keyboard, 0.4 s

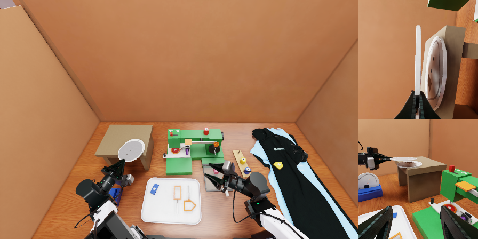R 111 608 283, -88 -1 47, 47 -1 88, 51. L -296 628 343, 36 2 93, 9 99 -6, 5. Camera 863, -2 71 70, 100 3 0

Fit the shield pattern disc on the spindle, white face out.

R> a1 x1 L> d17 r10 s2 k5 q2 l10 x5
